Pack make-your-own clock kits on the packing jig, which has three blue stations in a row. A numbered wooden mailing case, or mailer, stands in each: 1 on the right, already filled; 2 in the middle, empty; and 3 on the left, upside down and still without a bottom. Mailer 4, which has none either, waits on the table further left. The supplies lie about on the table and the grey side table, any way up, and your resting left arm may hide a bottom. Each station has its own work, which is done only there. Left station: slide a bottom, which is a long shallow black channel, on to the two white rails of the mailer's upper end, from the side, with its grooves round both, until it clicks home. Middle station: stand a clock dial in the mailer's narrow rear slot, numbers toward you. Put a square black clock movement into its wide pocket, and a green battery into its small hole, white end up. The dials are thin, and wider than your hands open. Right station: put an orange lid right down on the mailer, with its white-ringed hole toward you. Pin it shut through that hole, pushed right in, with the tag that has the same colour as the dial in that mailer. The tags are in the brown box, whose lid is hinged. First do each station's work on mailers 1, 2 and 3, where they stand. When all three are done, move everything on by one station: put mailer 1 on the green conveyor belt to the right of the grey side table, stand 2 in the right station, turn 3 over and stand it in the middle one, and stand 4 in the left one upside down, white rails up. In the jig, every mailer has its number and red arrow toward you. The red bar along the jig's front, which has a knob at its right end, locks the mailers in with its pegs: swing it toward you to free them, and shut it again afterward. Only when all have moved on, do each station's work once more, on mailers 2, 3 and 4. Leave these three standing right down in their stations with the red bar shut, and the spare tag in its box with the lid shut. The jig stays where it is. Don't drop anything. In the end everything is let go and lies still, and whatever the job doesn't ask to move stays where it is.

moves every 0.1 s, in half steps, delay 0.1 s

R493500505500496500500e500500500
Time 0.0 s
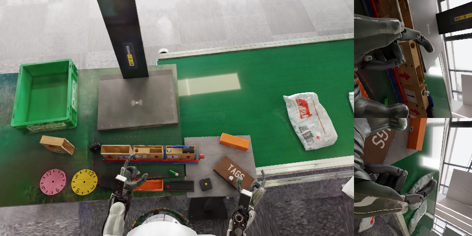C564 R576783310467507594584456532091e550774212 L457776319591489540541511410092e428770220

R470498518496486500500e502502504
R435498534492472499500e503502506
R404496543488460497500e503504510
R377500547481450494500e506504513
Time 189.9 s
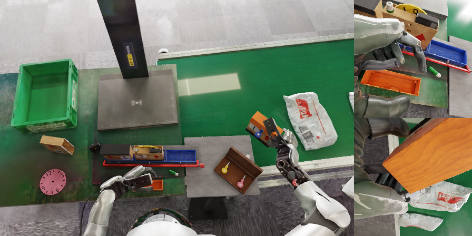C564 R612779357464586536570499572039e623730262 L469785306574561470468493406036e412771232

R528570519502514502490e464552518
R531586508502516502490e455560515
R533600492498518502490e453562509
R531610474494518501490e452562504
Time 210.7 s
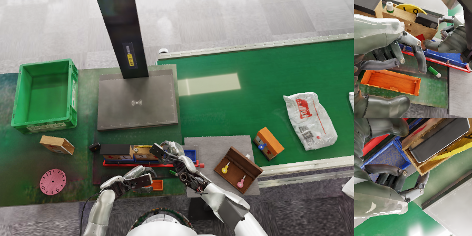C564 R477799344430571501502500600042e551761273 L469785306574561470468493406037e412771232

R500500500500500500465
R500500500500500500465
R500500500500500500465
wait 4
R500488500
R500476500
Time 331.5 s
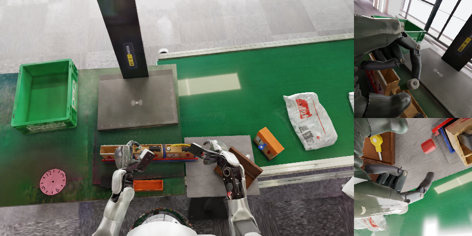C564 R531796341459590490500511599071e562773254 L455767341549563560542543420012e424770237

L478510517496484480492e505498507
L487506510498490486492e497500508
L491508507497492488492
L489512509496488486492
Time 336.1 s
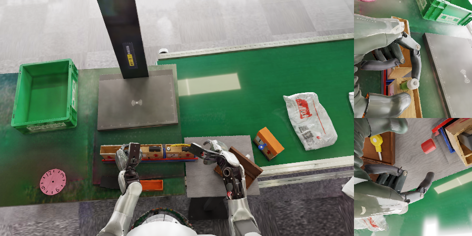C564 R531796341459590490500511599071e562773254 L447783346549549572579509439012e432768241

L500500500498500500528
L500500500498500500528
L500498500500500500519
L500498500500500500505
hold
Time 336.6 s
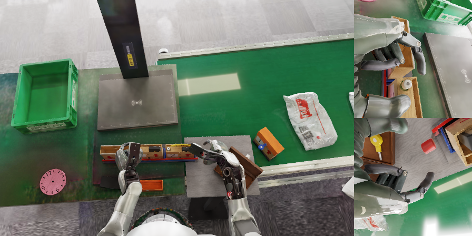C564 R531796341459590490500511599071e562773254 L447783346549549572579509439032e432768241

hold
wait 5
L499490494500506498500
L501480488498512498500
L496478484498514500500
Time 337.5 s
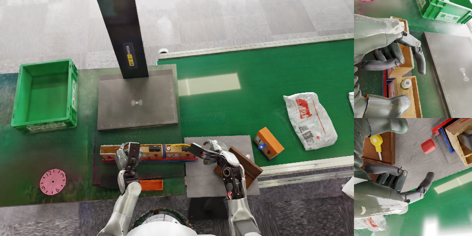C564 R531796341459590490500511599071e562773254 L447782345552549570577508437033e431769240

L496480484498514498500
L498478486498508500500
L501474490500504500500
L503474490500504500500
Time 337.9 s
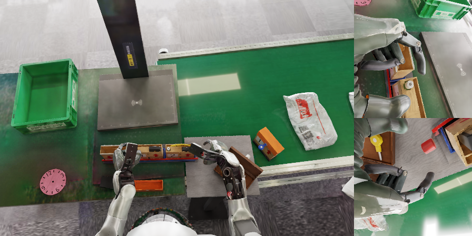C564 R531796341459590490500511599071e562773254 L447777343557550565572506431033e428770238

L501474490
L501474490500504500500
L501478492
L500492496
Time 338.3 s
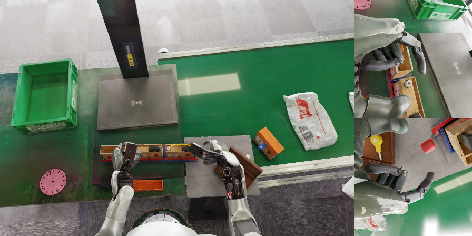C564 R531796341459590490500511599071e562773254 L448771341559549564571506430033e427770237

hold
hold
hold
L504504498498504504500e496500498
L513506492497510512500e494502497
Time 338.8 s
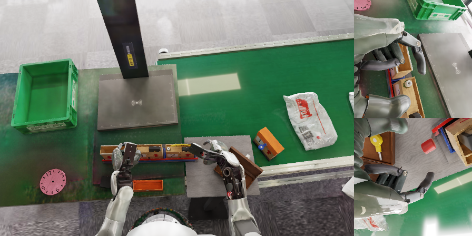C564 R531796341459590490500511599071e562773254 L448770341560550563570506429033e427770236

L526512485497520523500e491502493
L538520478496528531500e489502491
L543530469494534537500e484504488
L546540458491540543500e482504486
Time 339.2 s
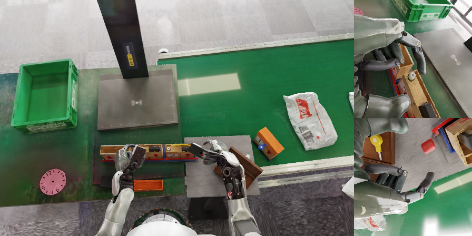C564 R531796341459590490500511599071e562773254 L454774337559562552556515418033e425771235

L544550449488542550500e480504484
L538558441486542552500e480504484
L529564436484542552500e480502482
L516568434482540552500e480502482
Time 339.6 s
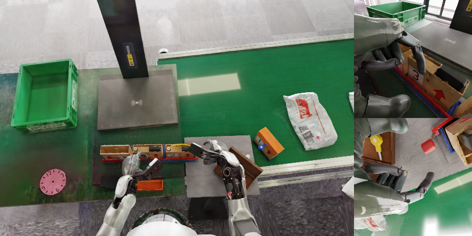C564 R531796341459590490500511599071e562773254 L463785326544585528521521405033e421771232

L504566431482536550500e480502484
L492560434481532546500e482502484
L487554439483526540500e484500486
L484542449484520534500e487500489
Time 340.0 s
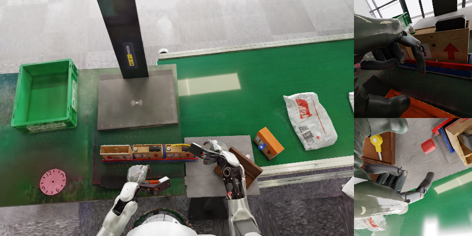C564 R531796341459590490500511599071e562773254 L463798313515599508491509401033e418771229

L485530461487516526500e489500491
L490516479494508515500e493500495
L495506493498504504500e496500496
hold
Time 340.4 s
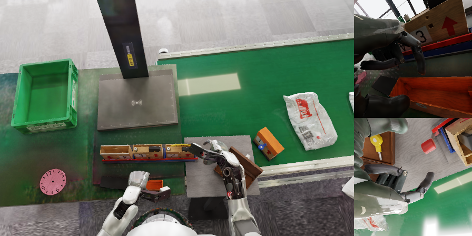C564 R531796341459590490500511599071e562773254 L461804306500600500481500402033e416772227

hold
hold
hold
L500500500500500500538
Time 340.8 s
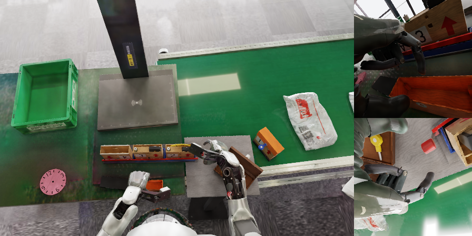C564 R531796341459590490500511599071e562773254 L461804306500600500481500402033e416772227

L500500500500500500538
L500500500500500500520
hold
hold
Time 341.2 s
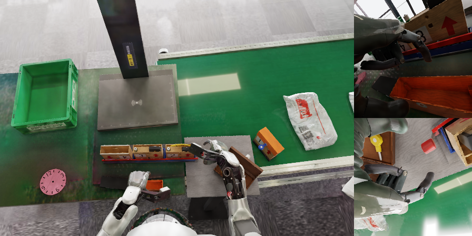C564 R531796341459590490500511599071e562773254 L460804306500600500481500402067e416772227

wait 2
L500506500
L500512500
L500518498
L500516498
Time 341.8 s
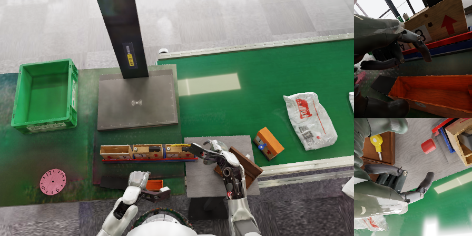C564 R531796341459590490500511599071e562773254 L460805306500600500481500402067e416772227

L500514498
L500512500
L502512498
L502512498
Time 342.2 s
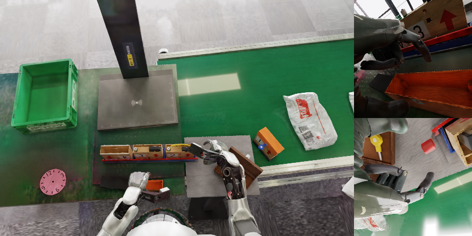C564 R531796341459590490500511599071e562773254 L460807306500600500481500402067e415772227

L502512498
L500512500
L500510500
L500510500
